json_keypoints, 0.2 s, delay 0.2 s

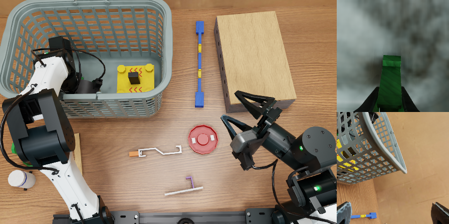R 245 -91 291, 68 73 -6, 37 -26 89, 76. L 394 381 35, 1 25 -97, -100 3 0, 16. Camera 21 35 895, 34 3 -94, -2 -100 -4
{"right": {"points": [163.3, -178.8, 298.2, 227.4, -78.5, 248.0, 262.5, -103.8, 333.6]}, "left": {"points": [392.7, 351.4, 150.9, 376.1, 382.0, 34.6, 412.2, 380.9, 34.8]}}

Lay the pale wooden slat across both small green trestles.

{"right": {"points": [163.3, -178.7, 298.2, 227.5, -78.4, 247.8, 262.6, -104.0, 334.0]}, "left": {"points": [394.4, 352.6, 154.6, 364.2, 382.8, 37.9, 428.5, 380.9, 38.5]}}
